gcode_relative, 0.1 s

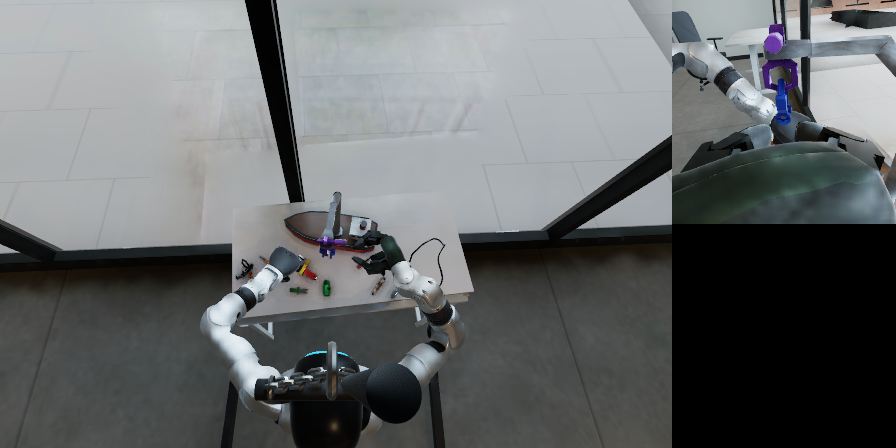R 312 -73 309, 9 98 -19, 99 -11 -8, 20, tips -29 72 131, -24 93 129, -57 44 58. L 333 111 72, -12 -16 -98, 70 -72 3, 27, tips 23 59 122, 23 90 125, 50 34 46. Camera 26 -8 1100, 42 -2 -91, -2 -100 1

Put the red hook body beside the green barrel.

T1 G91 G1 X-0.6 Y0.8 Z-0.7 A0.1 B0.3 C0.1 S26.3
T2 G91 G1 X3.5 Y-6.9 Z-1.3 A-1.5 B2.2 C2.7 S33.9
